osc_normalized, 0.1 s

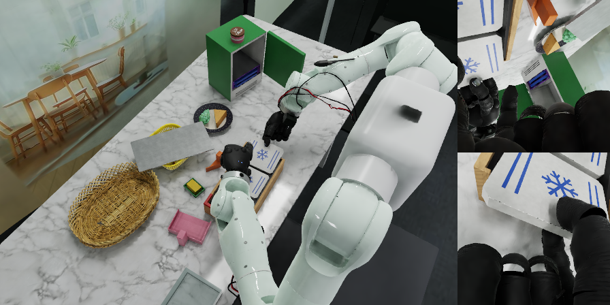R 326 -131 70, 26 92 -28, 1 29 96, 8, tips 12 -132 194, 5 -152 185, -9 -130 105, 7 -131 92, 23 -123 99. L 341 -4 121, 13 -42 -90, 60 -69 41, 58, tips -44 110 208, -44 184 193, -21 130 100, -12 126 86, 11 123 92. Camera 24 545 1079, 32 -48 -82, -83 -55 0

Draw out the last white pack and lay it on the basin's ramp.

[0.000, -0.002, 0.002, 0.004, -0.002, 0.001, 0.50, 0.000, 0.000, 0.000, 0.000, 0.000, 0.000, 0.000, 0.000, 0.000, 0.000, 0.000, 0.000, 0.000, 0.000, 0.000, 0.000, 0.000, 0.000, 0.000, 0.000, 0.000, -0.25, 0.000, 0.000, 0.000, 0.000, 0.000, 0.000, 0.000, 0.000, 0.000, 0.000, 0.000, 0.000, 0.000, 0.000, 0.000]
